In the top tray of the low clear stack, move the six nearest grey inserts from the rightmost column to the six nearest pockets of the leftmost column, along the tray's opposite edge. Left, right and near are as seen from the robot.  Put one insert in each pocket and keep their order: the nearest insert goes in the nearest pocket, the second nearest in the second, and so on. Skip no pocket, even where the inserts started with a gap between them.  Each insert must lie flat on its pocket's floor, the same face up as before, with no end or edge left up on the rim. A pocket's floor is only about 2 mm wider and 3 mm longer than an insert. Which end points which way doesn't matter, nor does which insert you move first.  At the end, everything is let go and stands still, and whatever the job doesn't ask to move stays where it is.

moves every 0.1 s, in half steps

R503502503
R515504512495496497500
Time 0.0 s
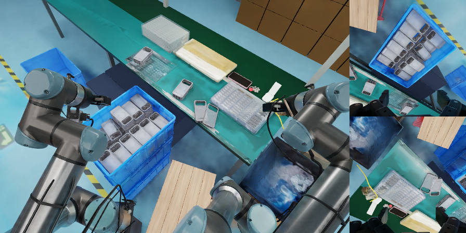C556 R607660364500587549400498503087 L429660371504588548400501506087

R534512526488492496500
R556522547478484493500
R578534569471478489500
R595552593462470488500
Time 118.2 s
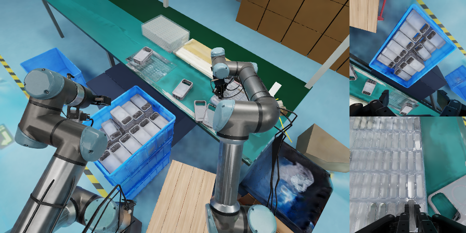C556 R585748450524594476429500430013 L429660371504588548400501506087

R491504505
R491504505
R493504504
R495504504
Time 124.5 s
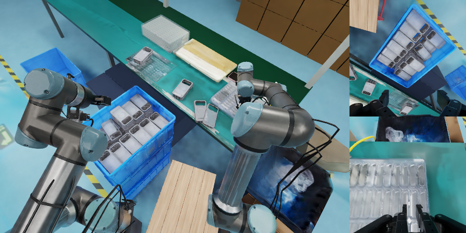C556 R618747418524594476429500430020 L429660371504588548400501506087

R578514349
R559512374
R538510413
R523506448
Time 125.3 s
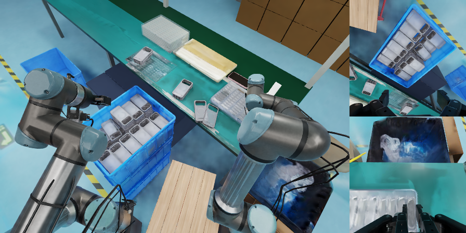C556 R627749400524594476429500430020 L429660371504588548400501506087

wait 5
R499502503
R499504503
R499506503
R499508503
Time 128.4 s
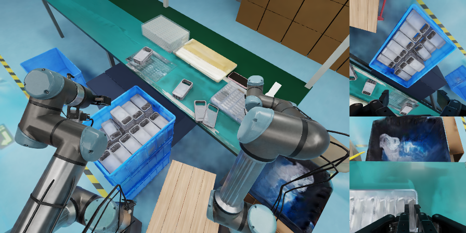C556 R627750400524594475429499430013 L429660371504588548400501506087

R501476502
R501484502
R501490502
R501492502
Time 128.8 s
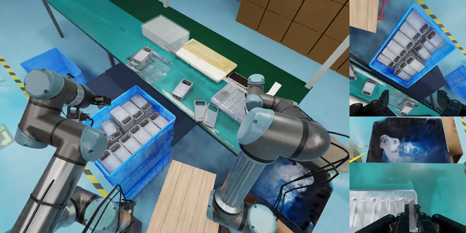C556 R627749400524594475429499430013 L429660371504588548400501506087

R501494502
R501494502
R501496502
hold
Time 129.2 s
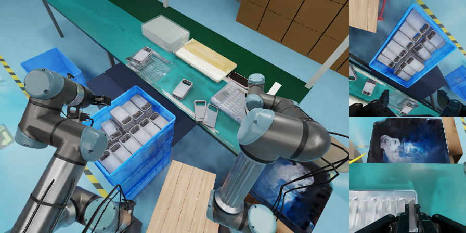C556 R627748400524594476429500430013 L429660371504588548400501506087

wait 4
R492500507
R484500516
R474498524
R473500526
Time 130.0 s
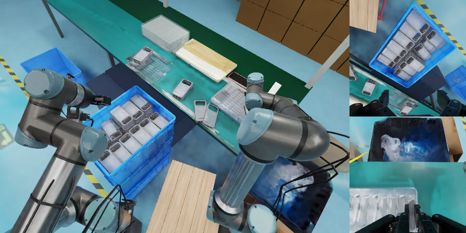C556 R626747402524594476429500430013 L429660371504588548400501506087

R470500529
R468500530
R467500532
R465502533
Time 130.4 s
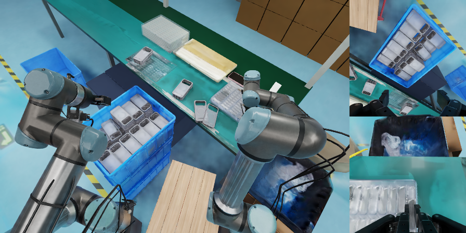C556 R622747405524594476429500430013 L429660371504588548400501506087

R465502533
R465502535
R465500535
R472502529
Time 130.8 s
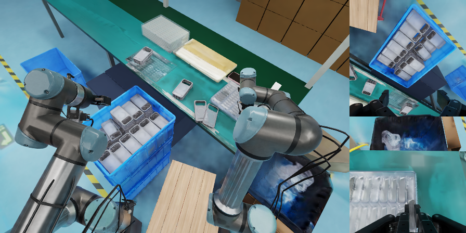C556 R618747409524594476429500430013 L429660371504588548400501506087

R470502529
R470502529
R468502530
R467502532
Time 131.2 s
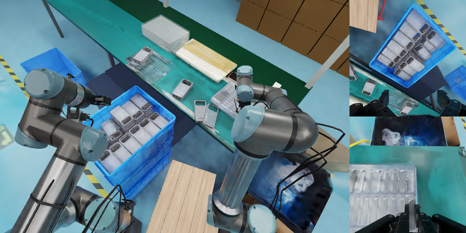C556 R614746413524594476429500430013 L429660371504588548400501506087

R465502533
R465502533
R465502535
R472502529
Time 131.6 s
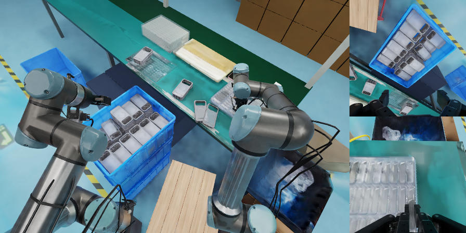C556 R610746417524594476429500430013 L429660371504588548400501506087

R472504529
R470504529
R468504530
R467504532
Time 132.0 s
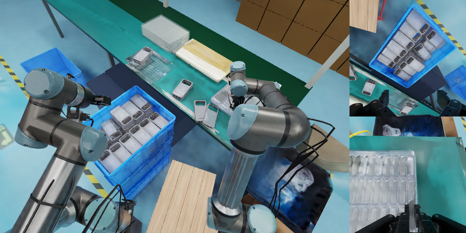C556 R607746420524594476429500430013 L429660371504588548400501506087

R465504533
R465504533
R463504536
R472504529
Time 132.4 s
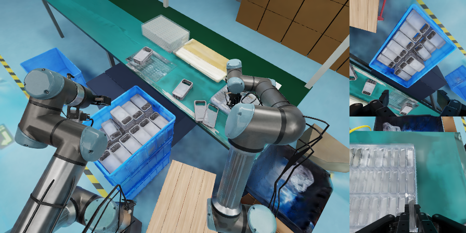C556 R602746425524594476429500430013 L429660371504588548400501506087

R472504529
R470504529
R468506530
R467506532
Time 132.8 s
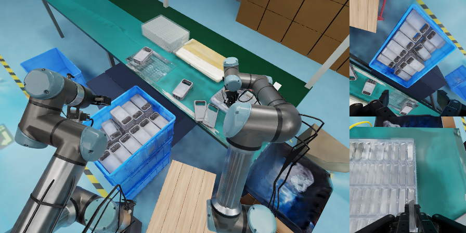C556 R599746428524594476429500430013 L429660371504588548400501506087

R465506533
R465506533
R465506533
R471506527
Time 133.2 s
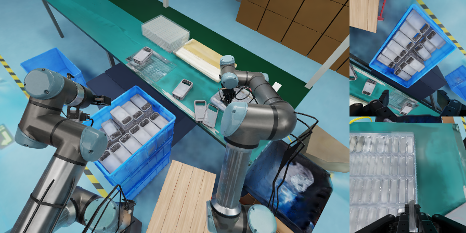C556 R595747432524594476429500430013 L429660371504588548400501506087

R472506529
R470506529
R469506532
R469506532
